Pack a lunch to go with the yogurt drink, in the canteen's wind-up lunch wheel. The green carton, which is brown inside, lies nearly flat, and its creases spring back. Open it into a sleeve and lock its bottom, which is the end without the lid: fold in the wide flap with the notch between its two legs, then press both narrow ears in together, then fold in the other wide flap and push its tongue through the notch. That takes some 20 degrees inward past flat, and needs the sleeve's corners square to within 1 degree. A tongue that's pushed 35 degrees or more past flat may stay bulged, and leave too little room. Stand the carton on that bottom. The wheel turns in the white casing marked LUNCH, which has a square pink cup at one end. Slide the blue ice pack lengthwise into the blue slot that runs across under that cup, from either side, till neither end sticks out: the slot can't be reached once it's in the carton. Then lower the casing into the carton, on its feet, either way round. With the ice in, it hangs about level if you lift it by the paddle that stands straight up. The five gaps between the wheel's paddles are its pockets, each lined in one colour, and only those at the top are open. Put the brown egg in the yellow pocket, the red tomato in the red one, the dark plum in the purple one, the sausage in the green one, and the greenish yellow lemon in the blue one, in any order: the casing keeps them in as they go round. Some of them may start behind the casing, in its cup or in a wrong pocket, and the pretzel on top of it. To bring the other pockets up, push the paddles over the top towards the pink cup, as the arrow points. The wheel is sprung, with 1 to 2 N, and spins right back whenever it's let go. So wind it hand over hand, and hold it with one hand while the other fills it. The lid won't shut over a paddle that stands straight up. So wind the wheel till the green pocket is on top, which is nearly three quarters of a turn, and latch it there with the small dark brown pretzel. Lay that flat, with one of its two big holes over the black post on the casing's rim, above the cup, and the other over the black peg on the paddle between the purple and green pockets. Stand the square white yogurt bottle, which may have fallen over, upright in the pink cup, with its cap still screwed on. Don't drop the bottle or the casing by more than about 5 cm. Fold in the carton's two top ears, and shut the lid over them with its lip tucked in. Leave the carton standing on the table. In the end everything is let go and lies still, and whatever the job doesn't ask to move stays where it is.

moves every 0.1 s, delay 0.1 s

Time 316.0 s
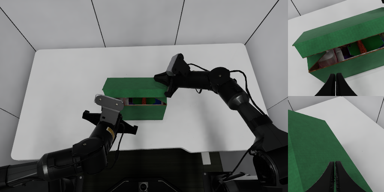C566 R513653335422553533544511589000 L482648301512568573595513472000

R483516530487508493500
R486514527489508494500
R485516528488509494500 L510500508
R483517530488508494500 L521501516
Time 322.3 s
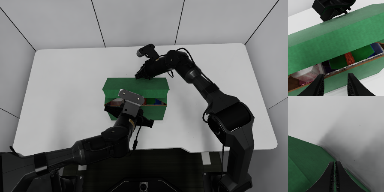C566 R498676352442578522571535562000 L495660310514569571591519464027

R499502499497498500500 L495490504504515518500
L495490505504514518500
L495491505503514518500
L495492505503514518500
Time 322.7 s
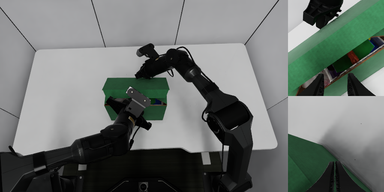C566 R498676352442578521570536562000 L495657312514569571578537449027

L496493504502514518500
L496494504502514518500
L497495505502514518500
L497496505502514518500
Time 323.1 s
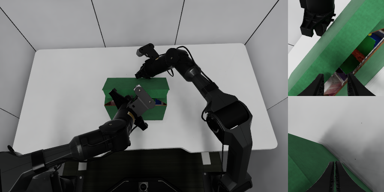C566 R498676352442579520570536562000 L495654313514569571559552438027

L497496505502515519500
L496495504502515519500
L496495504502514519500
L497495504502514518500
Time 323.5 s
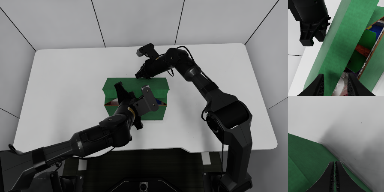C566 R498676352442579520570536562000 L495652315513570570535563431027

L497496504502514518500
L497496504502514518500
L497496504502514518500
L497495504502514519500
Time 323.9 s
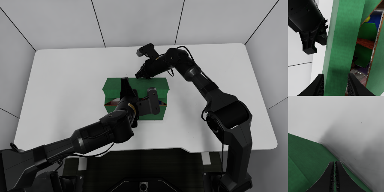C566 R498676352442579520570536562000 L495651317512571570510569428027

L497495504502514519500
L497498503501509513500
L496500501500504507500
L496501500
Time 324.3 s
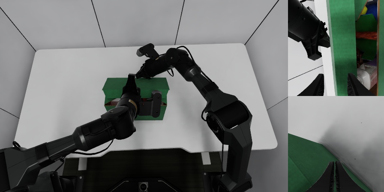C566 R498676352442579520570536562000 L495649318510571570490570430027

L496501499
L496501499
L496501499
L497501499
L497501499
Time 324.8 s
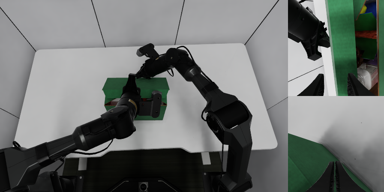C566 R498676352442579520570536562000 L495649318510571569489570430027

L497501499
L498501499
L498501499
L498501499
L498500499
L498501499
hold
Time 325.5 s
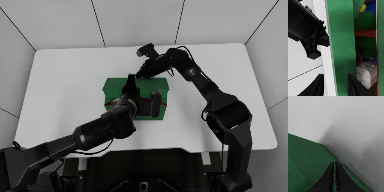C566 R498676352442579520570536562000 L495649318509571569489570429027

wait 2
L499504502
L500507504
L500510506
L502512506
R498502494 L501513507
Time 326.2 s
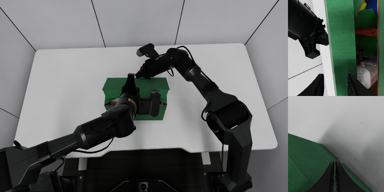C566 R498676352442579520570536562000 L494651319508572569490569429027

R495503488 L499513508
R494505486 L498514508
R493506484 L498514508
R493506482 L498518507
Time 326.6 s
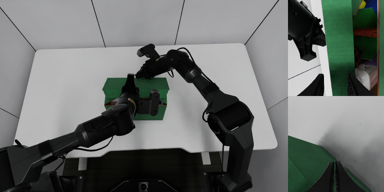C566 R498676353441578523571535561000 L494654321509572569490569429027

R492507481497497499500 L497521507
R492507480497497499500 L497521506
R491507479496496499500 L497519506
R491508479496496498500 L497517507
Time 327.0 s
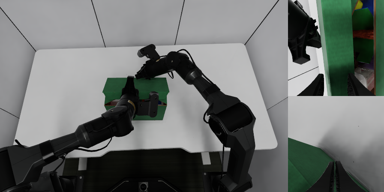C566 R499676353441577526572535560000 L494658320510572568491569428027

R491508478495495498500 L496515508
R491508478495495498500 L496515508
R491508478495495498500 L497516508
R491508478495495498500 L497517508
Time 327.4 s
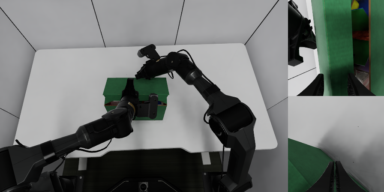C566 R499676353441577526572534560000 L494660320511573568492569428027

R491508478495495498500 L497518508502501503500
R491508478495495498500 L497520508502501503500
R491508478495495498500 L497521509502500503500
R491508478495495498500 L497521509502500503500
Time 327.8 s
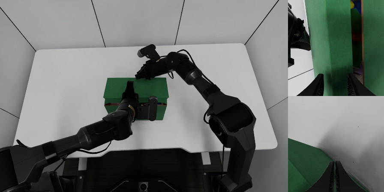C566 R499676353441577526572534560000 L494665319511573567492568427027

R491508478495495498500 L497518509502500503500
R491508478495495498500 L497512510503501502500
R491508478495495498500 L497509510503501502500
R491508478495495498500 L498509510503500502500
